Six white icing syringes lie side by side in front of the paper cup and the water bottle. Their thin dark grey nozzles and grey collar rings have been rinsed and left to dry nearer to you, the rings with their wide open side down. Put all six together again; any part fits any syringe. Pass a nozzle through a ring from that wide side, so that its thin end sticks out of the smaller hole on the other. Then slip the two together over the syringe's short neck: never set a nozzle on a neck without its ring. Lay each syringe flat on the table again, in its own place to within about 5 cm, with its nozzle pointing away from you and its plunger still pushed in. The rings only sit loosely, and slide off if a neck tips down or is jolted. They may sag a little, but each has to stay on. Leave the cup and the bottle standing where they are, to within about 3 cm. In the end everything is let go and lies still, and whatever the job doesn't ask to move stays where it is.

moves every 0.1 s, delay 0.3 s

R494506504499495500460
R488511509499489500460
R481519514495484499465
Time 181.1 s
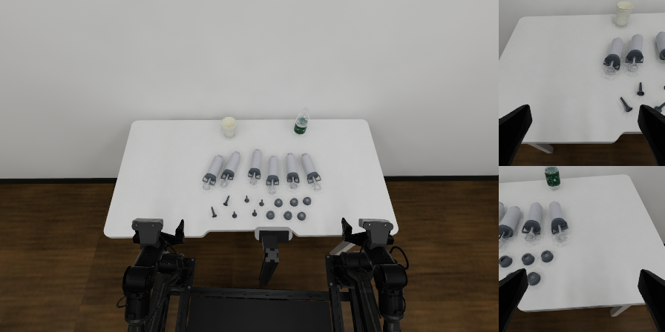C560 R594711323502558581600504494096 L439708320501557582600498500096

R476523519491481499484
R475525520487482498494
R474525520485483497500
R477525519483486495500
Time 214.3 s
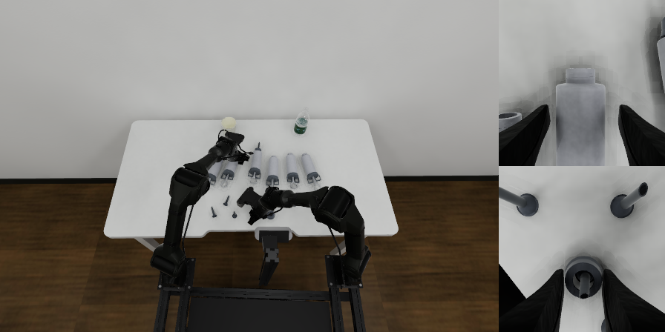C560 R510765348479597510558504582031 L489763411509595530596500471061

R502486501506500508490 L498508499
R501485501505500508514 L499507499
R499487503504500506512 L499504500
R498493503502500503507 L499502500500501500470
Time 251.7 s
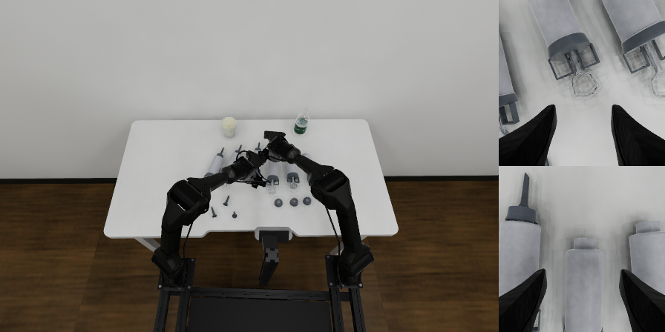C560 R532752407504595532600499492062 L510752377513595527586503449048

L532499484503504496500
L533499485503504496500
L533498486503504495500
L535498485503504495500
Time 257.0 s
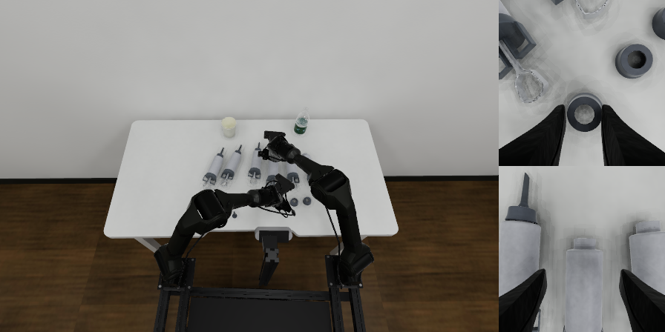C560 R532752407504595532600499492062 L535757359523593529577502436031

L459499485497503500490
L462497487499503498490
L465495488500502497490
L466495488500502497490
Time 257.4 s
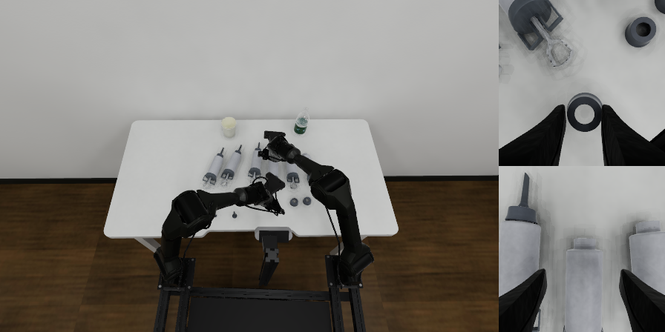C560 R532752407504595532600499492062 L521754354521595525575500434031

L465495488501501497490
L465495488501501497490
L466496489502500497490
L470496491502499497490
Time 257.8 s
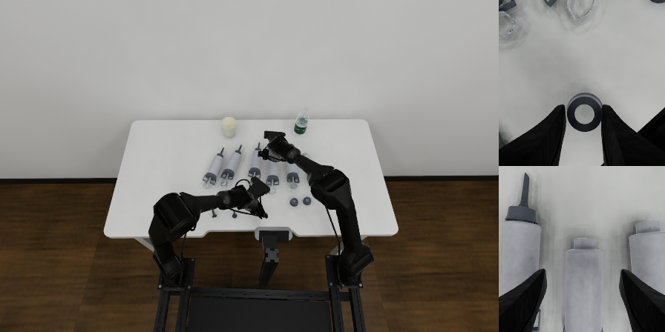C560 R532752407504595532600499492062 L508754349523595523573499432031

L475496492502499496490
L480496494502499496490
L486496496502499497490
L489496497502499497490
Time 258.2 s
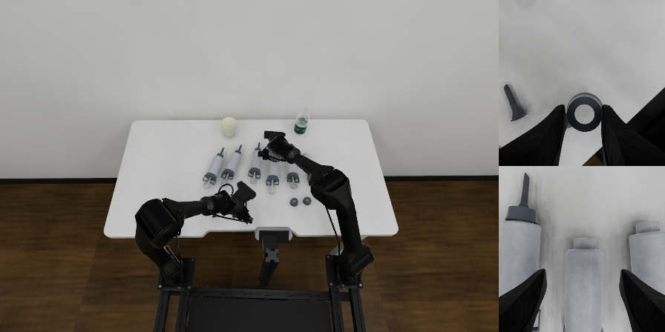C560 R532752407504595532600499492062 L496754345524594524573498432031

L491495498502499498490
L492495499502499498490
L494496499
L494496499
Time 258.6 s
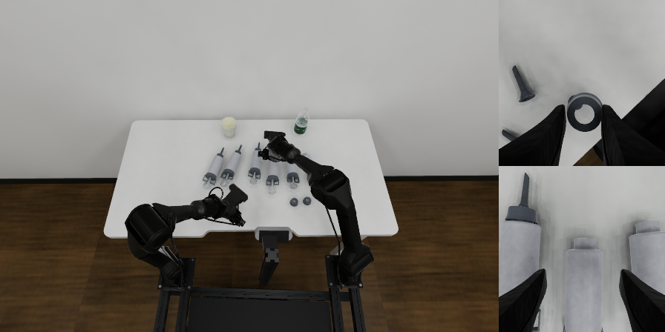C560 R532752407504595532600499492062 L491754343525594525574498432031

L494496499502499498490
L495496499502499498490
L498496501502499498490
L500496502
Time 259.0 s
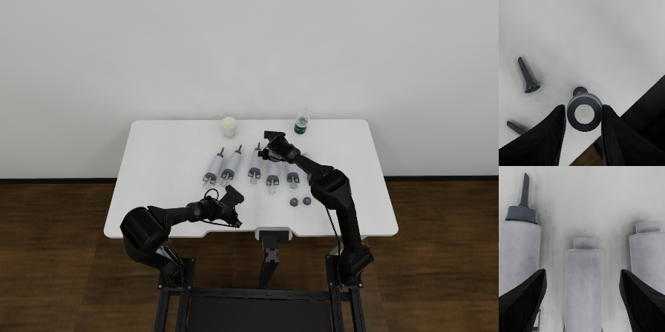C560 R532752407504595532600499492062 L488754342525593525574498433031

L501496502
L501496502
L501496502
L502496502
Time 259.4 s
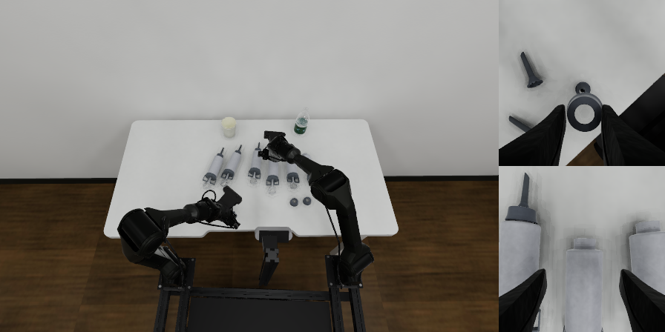C560 R532752407504595532600499492062 L487754341526593526574498433031

L502497502
L502498501
L501498501
hold
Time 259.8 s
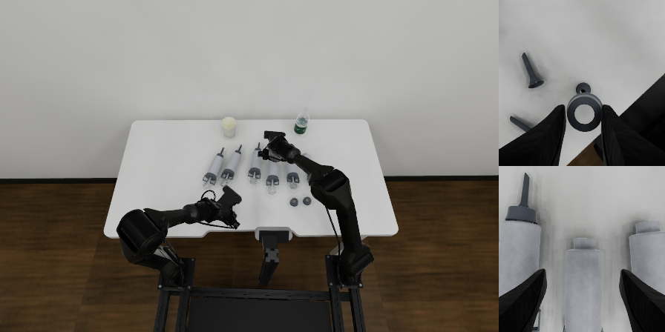C560 R532752407504595532600499492062 L487753342526593527574498433031

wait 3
R501512499 L505508508
R501524497500501500500 L510516515499499499490
R500530498 L509529514
R499532500 L506539508
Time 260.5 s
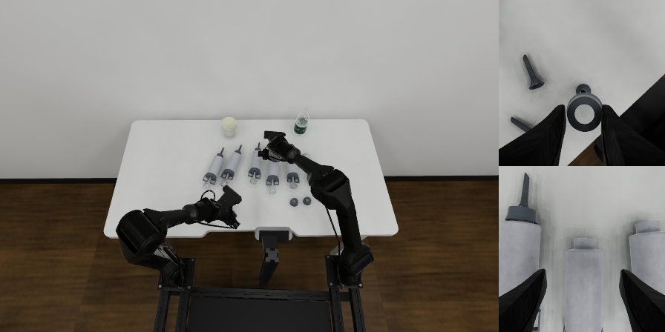C560 R532752407504595531600499492062 L487753342527592527574498433031

R499524501 L502530503
R499519501 L499524500
R498516501 L497519498
R498512502 L497515497
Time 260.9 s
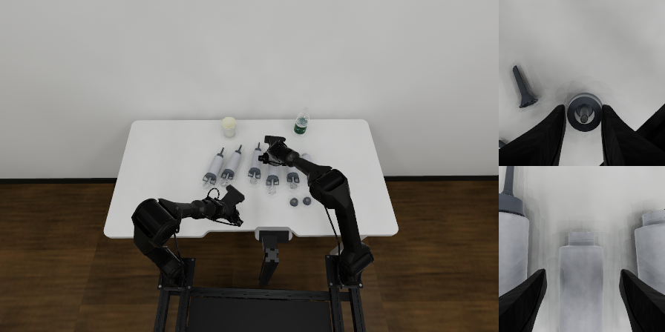C560 R532760406504595531600499491062 L490762346528592528575497433031

R499510501 L497511497
R499507501 L497507497
R499506500 L496507496
R499506501 L497499496495500504490
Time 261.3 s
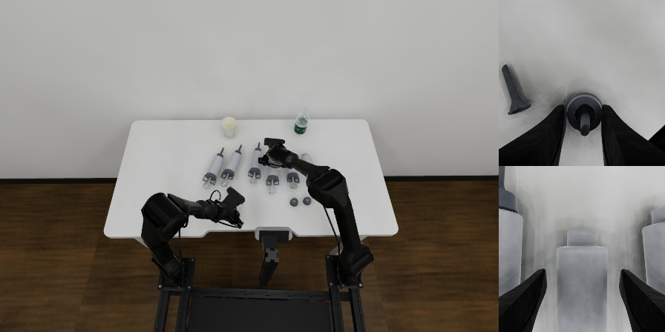C560 R532763406504595532600499491062 L491765347528592529575497434031

R499506501 L497491495492501507490
R500506500 L497491495493501507514
R500503500 L498492497496500504513
R500501500500500500468 L498496499499500502509
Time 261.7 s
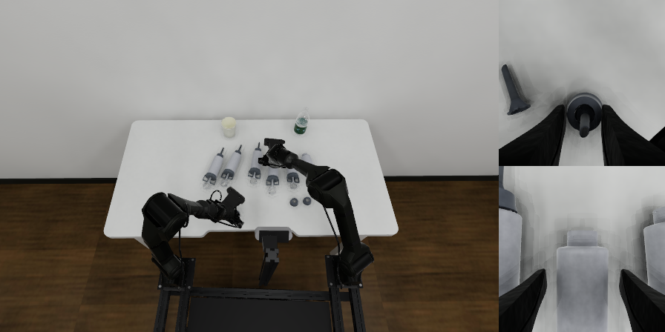C560 R532764406504595532600499491062 L490765346526593526575497434031

R500501500500500500468 L499498499
R500486500500500500481 L500498499
R500470500500500500488 L500498499
R500469500500500500488 L501498500
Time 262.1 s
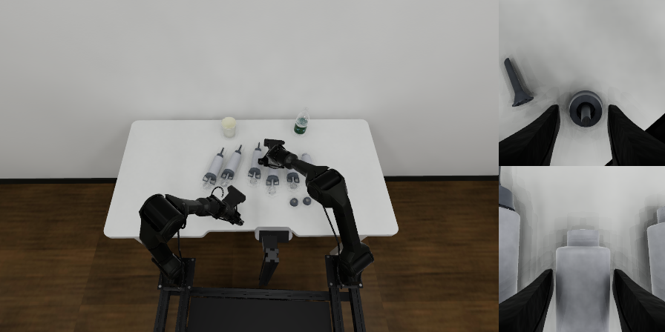C560 R532764406504595532600499491043 L489764346523595523576498435042

R498459498504495502488 L501498500500500500460
R497453496507490504490 L501499500500500500460
R497460495507490504490 L500500500500500500472
R494466494509487505490 L500491500500501500491
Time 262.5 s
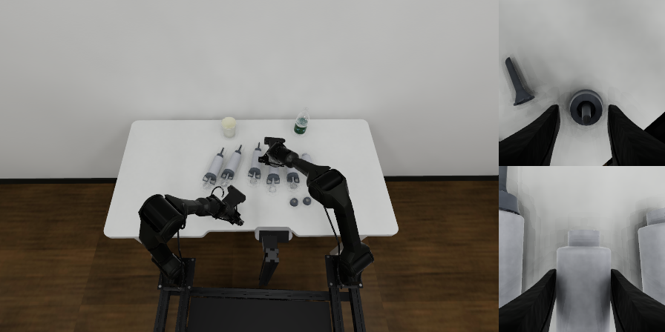C560 R533758406504595532600498492043 L489763346522595522575498434029

R493471492512484506490 L500482500500501500495
R493472490514481506490 L500469500500501500495
R492471491516481507490 L501461500499500499495
R493476495513485505490 L500470500
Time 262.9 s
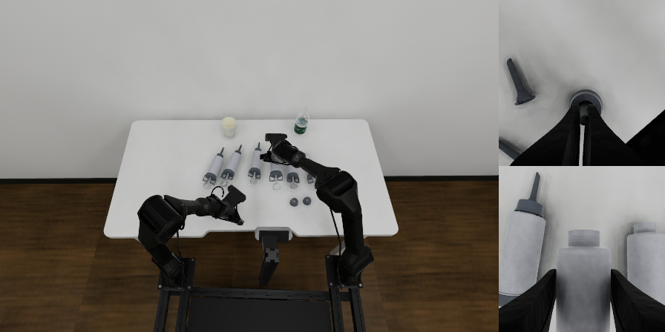C560 R532748404496592540600502505043 L489761346522595523575498434006

R494477497512487505490 L503470504499497497495
R495478496512488504490 L504468509498494494495
R495478495513487504490 L506464512499493493495
R495477495514488505490 L507462515498493491495
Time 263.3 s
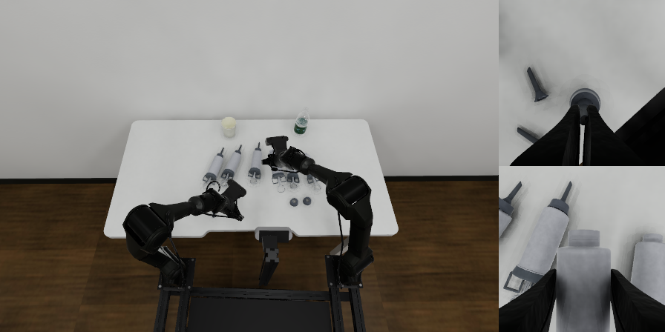C560 R530743400483586549597507523043 L490750346523595523574498433006

R496477496514487505490 L508462517498492490495
R497477497514488505490 L508463517498493490495
R497477496515488505490 L509462517498493489495
R496477495515489505490 L509462517497494489495
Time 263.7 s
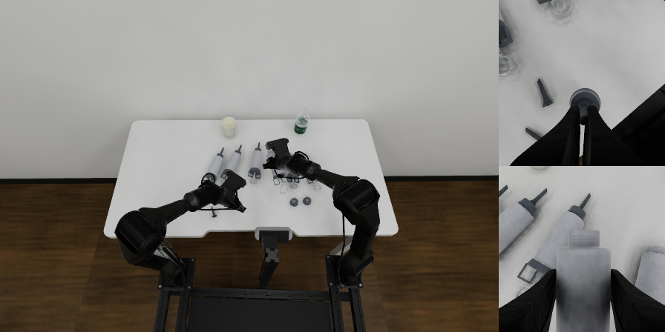C560 R529739397472578555592507538043 L493737351530592524579491439006

R496477496515489505490 L509463517497495489495
R496477496515489505490 L510462517497496488495
R497478495516489505490 L510462518498497488495
R497478495516489505490 L510463518498498488495
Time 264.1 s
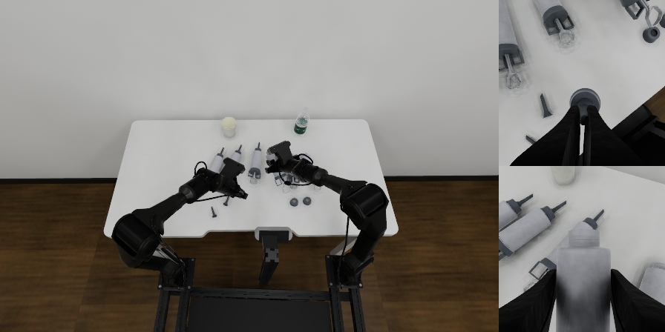C560 R528735395461569561587505550043 L496725357538589525581481445006

R496478494516490505490 L511464518498499489495
R496478494517490505490 L512466519497500489495
R497479494517491504490 L512470518497501490495
R497479494518491505490 L513471521497501490495
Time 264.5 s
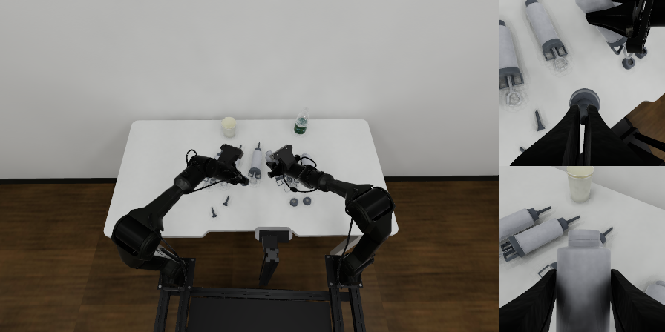C560 R527731392451559564580500561043 L499711364549583527580470448006

R497478493519491506490 L515471523498502490495
R498479495517492505490 L513477520498501492495
R498479494517492505490 L515484521498501494495
R498480494517493505490 L515491521498501496495
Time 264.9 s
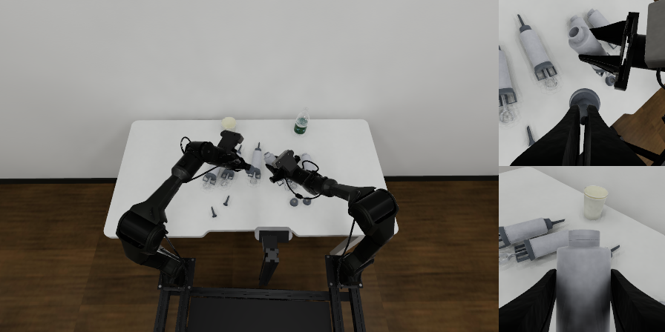C560 R526728388441546566572492569043 L503699370557578525576461447006

R498481493517493505490 L515495521498500497495
R498484496513495504490 L511498515
R499487496513495504490 L511502511
R499490495513495503490 L511505509
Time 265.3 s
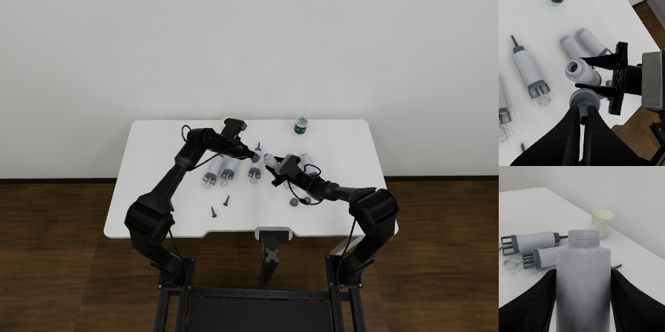C560 R525724385433533567566485573043 L508694377561575525573458446006

R499492493513495503490 L512507509
R499492494512496503490 L511507508
R499492496511497503490 L509508506
R499492497510498503490 L508509504
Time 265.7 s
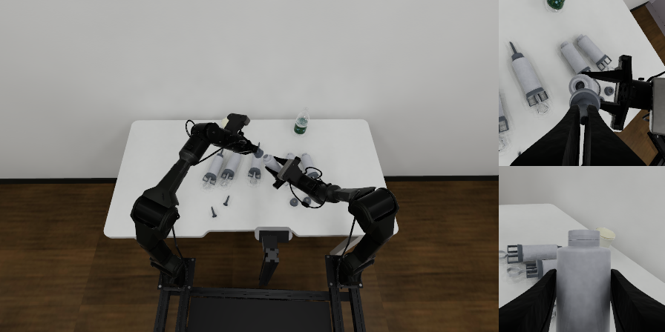C560 R524722383428522566562478575043 L510694380562575524573457447006

R500493497509498503490 L508510503
R500494497508498503490 L507511503
R501495499506499502490 L505511504
R501495500504500501490 L503509504
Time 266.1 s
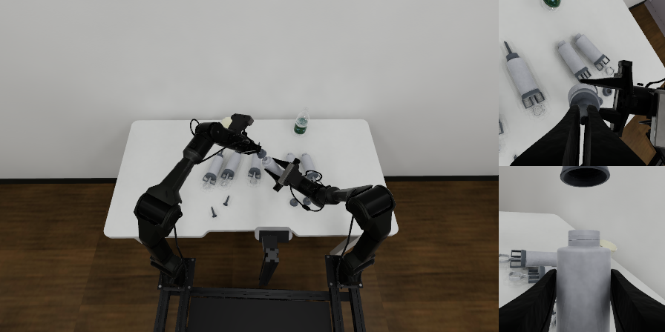C560 R523721381425514565560473575043 L513695380562575523572456447006

R502496501503500501490 L502507505
R502496502 L501507505
R502496502 L501507505
R501496502 L501507504
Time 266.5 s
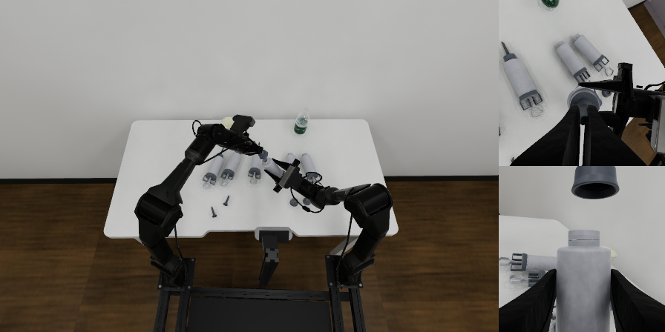C560 R523720380424511564559471575043 L514696380562575523572456447006

R501497501 L501506504
R501498501 L501504502
hold
hold
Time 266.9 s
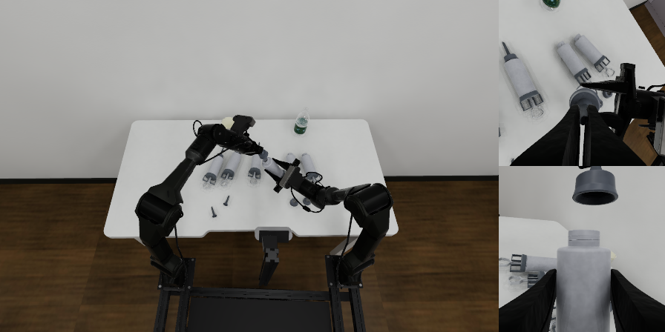C560 R523720380424510564559470575043 L514697381562575524573456447006

hold
hold
L497502498
L495503497
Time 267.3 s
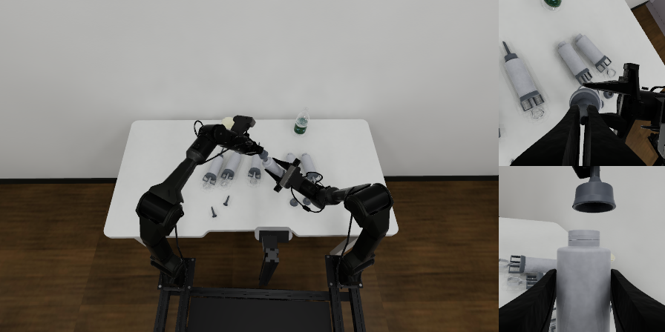C560 R523720381424509564559470575043 L514698381562575524573456448006

L494503496
L496498497
L498494499
L501494499
L503496498
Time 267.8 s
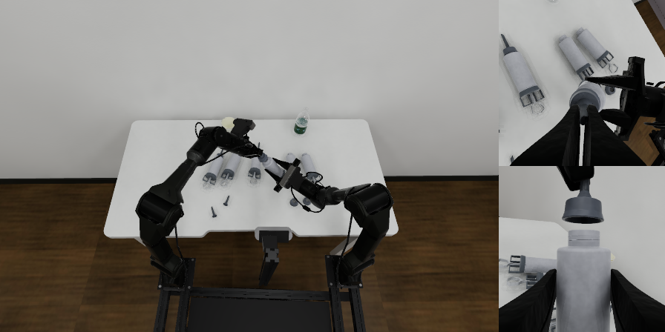C560 R523720381424509564559470575043 L513701380561576522574456448006

L504497497
L504497497
L503495497
L502494497
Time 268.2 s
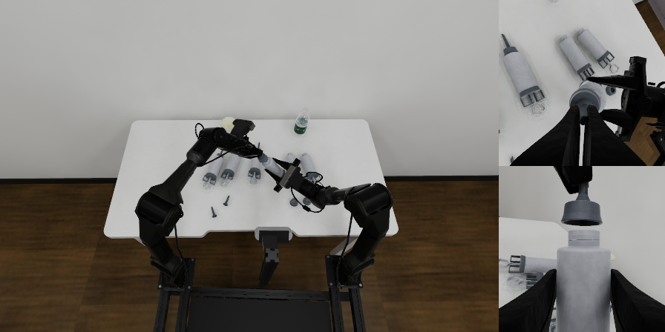C560 R523720381424509564559470575043 L513702380561576523574456449006

L501493498
L501493498
L500493498
L500493498
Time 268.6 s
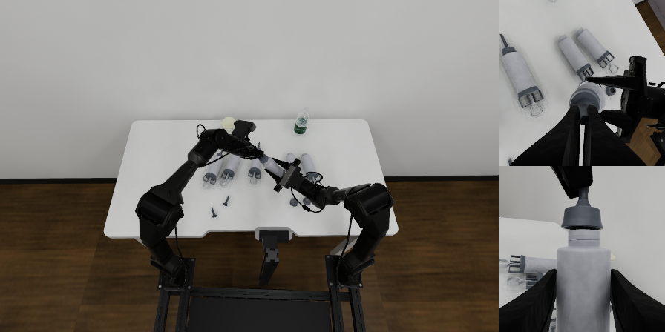C560 R523720381424509564559470575043 L514702380561576523574456448006

L500494498
L500496499
L501498499
hold
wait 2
